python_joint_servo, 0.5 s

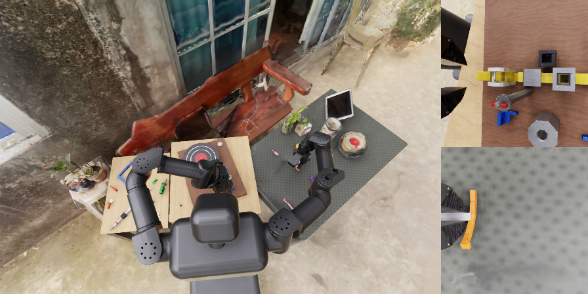R joints -71 -58 78 -42 23 -54 72, 440 -525 29, -9 -7 -99, 76 64 -12, 10. L joints -106 18 -111 -120 -156 -17 64, 254 -49 116, -25 -6 -97, 25 -97 0, 28. Camera -93 -20 1300, 49 -3 -87, -9 -100 -2
right.servo_j([-1.247, -1.009, 1.365, -0.738, 0.396, -0.947, 1.261])
right.gripper.move(0.010)
left.servo_j([-1.851, 0.314, -1.936, -2.095, -2.720, -0.292, 1.119])
left.gripper.move(0.028)

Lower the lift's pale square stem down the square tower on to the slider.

right.servo_j([-1.256, -1.033, 1.357, -0.780, 0.370, -0.936, 1.299])
right.gripper.move(0.000)
